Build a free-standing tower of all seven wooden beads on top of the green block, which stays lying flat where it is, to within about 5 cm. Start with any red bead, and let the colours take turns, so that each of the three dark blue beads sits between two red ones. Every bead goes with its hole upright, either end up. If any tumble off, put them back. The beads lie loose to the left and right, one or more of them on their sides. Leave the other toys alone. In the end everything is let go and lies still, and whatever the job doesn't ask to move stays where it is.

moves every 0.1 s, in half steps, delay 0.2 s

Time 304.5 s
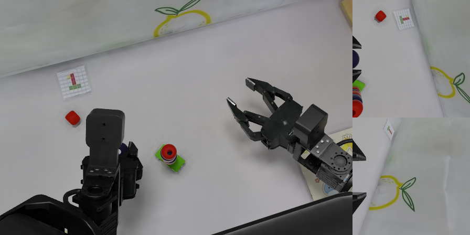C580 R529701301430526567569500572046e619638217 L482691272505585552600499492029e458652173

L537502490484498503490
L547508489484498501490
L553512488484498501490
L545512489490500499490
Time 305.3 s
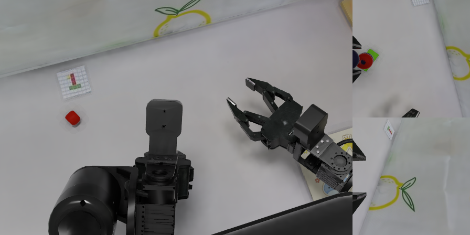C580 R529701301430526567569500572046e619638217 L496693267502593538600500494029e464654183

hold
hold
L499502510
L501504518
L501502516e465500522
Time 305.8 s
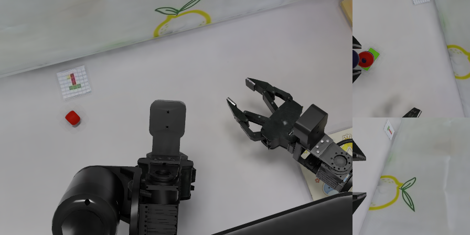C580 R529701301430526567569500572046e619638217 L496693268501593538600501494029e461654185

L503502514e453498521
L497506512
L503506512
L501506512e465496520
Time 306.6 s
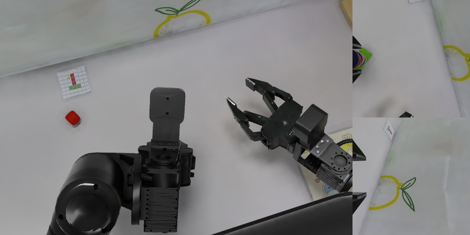C580 R529701301430526567569500572046e619638217 L496695272501593538600501495029e451653191

Le480496505
hold
hold
hold
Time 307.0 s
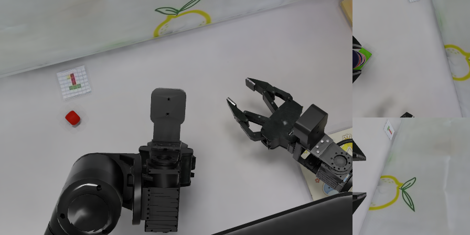C580 R529701301430526567569500572046e619638217 L497696273501592538600501494029e449652192

hold
L500500500500500500518
L500500500500500500518
L500500500500500500516
L500500500500500500506e486496503
Le486496503
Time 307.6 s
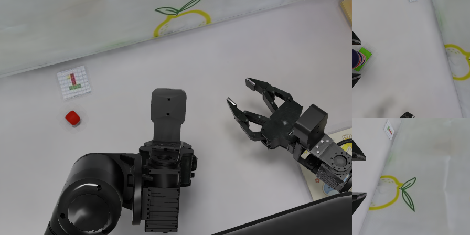C580 R529701301430526567569500572046e619638217 L497696272502593538600501494045e448652192

hold
hold
hold
L500492498
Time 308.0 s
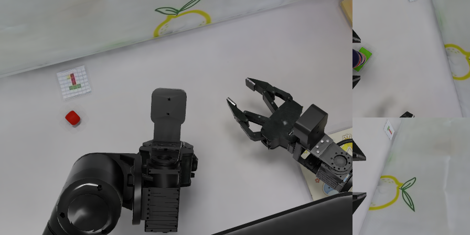C580 R529701301430526567569500572046e619638217 L497696272502593538600501494046e447652193

L500484496
L502474494
L502472494e478494507
L504472496e457488519
L500474496
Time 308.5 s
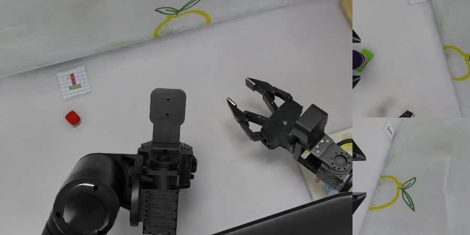C580 R529701301430526567569500572046e619638217 L497692271502593537600500495046e444651194

L500478498e421464547
L498482498
L500490498
L500496500
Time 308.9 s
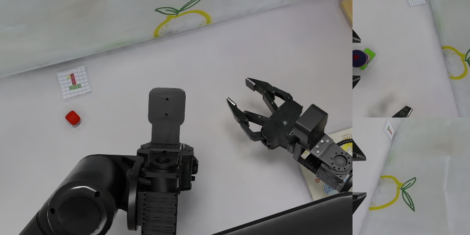C580 R529701301430526567569500572046e619638217 L497688270502593537600500495046e433646200

L502498498
hold
hold
hold
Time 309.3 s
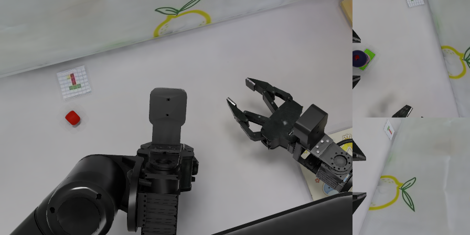C580 R529701301430526567569500572046e619638217 L497687270501592538600501494046e430645202

L500500502e498498500
L500500506502500500500e498500500
L503504512506502498500e500500500
L503506520508502497500e500500500
L502508524508502497500e502500502
L504510532510502497500e502500504
L506508538512504495500e504502504
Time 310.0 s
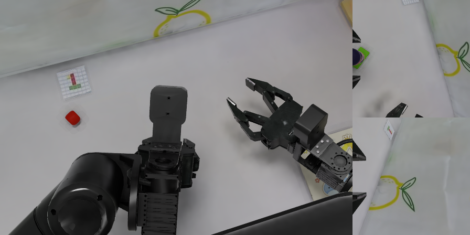C580 R529701301430526567569500572046e619638217 L497688274504590543600499493046e430645203

L507510542514504495500e504502504
L503510546514506497500e504502504
L503512548514508497500e506502506
L501510552516508497500e504502506
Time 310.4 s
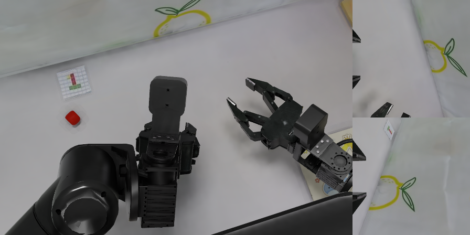C580 R529701301430526567569500572046e619638217 L498690281507586550599498490046e431645203

L499512552516510499500e504502506
L497514552516512499500e506502506
L495514550514514501500e507502508
L491516549512516503500e507502508
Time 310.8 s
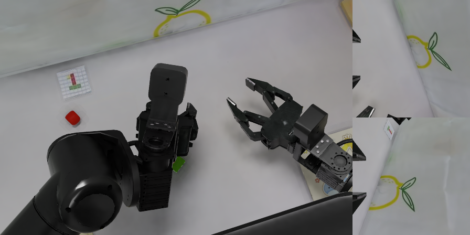C580 R529701301430526567569500572046e619638217 L499692293514579560598498481046e432645204

L491518547512516503500e507502508
L485520545510516505500e507502508
L485524539507520508500e507502508
L478524535505520508500e507502510
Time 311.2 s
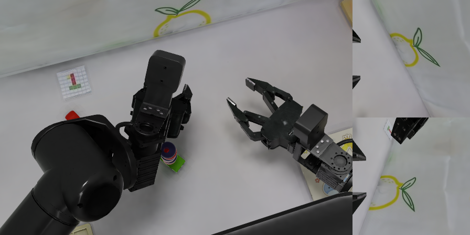C580 R529701301430526567569500572046e619638217 L497696303519573565595503469046e433645206

L474528532503520510500e507502508
L470530526501520512500e507502508
L467532520497518512500e507502508
L461534515493518512500e507502508
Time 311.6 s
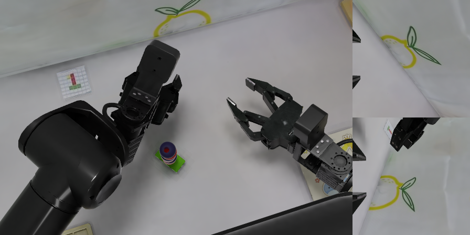C580 R529701301430526567569500572046e619638217 L492701309525573564588510454046e434646207

L457534511491518513500e507502508
L450532505489516515500e507502508
L448532499487514515500e507502508
L448530495485512513500e507502508
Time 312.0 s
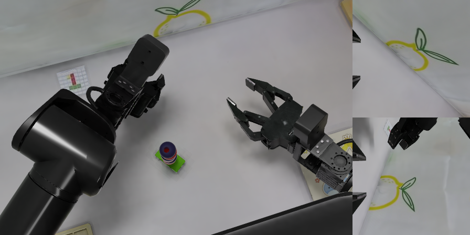C580 R529701301430526567569500572046e619638217 L484707311525579556580516442046e435646209

L445530490483510513500e507502508
L443526486481508513500e507500508
L443522482481506513500e507500508
L443518480481504513500e507500508
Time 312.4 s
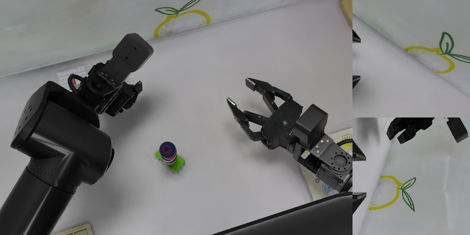C580 R529701301430526567569500572046e619638217 L473713309521587544573516433046e437646210

L446516475479502511500e507502508
L448512475479502509500e509502507
L452508475481500509500e506500506
L454506473481498509500e504500506
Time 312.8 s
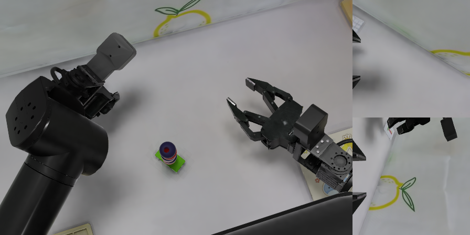C580 R529701301430526567569500572046e619638217 L461716304514594530569512429046e438646211

L460502473480498507500e506500506
L464500474482496507500e506500506
L468498474484494505500e504500504
L472498476486496505500e504500504
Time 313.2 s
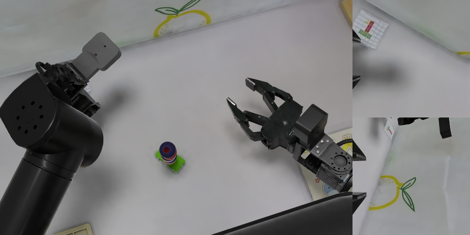C580 R529701301430526567569500572046e619638217 L452716299508598517569507428046e439646212

L475496480488496505500e504500504
L483498481488496503500e504500504
L485498485490496503500e504500504
L487498489492496503500e504500504
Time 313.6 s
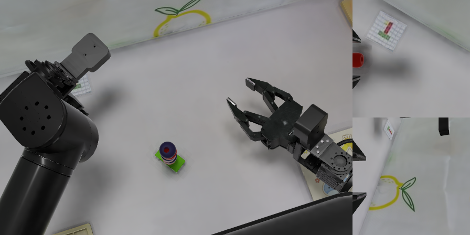C580 R529701301430526567569500572046e619638217 L448716294504600508571503430046e439646213

L491498491494496500500e502500502
L496498494e502500502
Le500500500
hold
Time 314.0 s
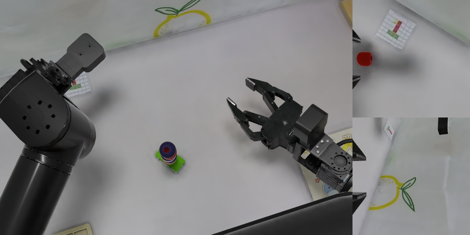C580 R529701301430526567569500572046e619638217 L446715292503600504572501431046e440646213

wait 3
L502510498498500502500
L502518500496500504500
L502530502494500506500
L500538502493500509500
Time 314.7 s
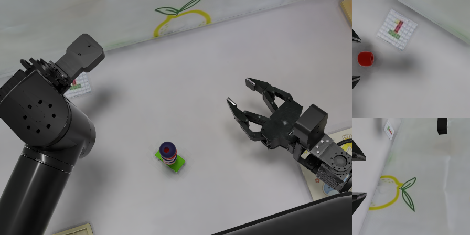C580 R529701301430526567569500572046e619638217 L446717292502600503573500431046e441646214

L502542500493500509500
L500542500492502507500
L500538500494502502500
L498532500
